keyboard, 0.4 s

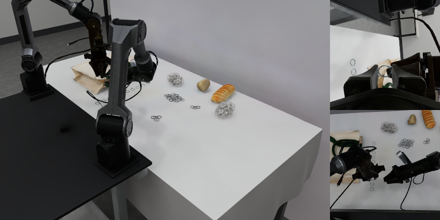R -238 562 1171, -78 37 51, -20 -91 36, 21. L -280 574 1240, 0 100 0, -86 0 51, 21. Camera 727, 0 52 85, 100 0 0

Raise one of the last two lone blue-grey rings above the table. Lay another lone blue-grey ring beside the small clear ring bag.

R> x4 L> d34 f7 w36 i1 l1 x7
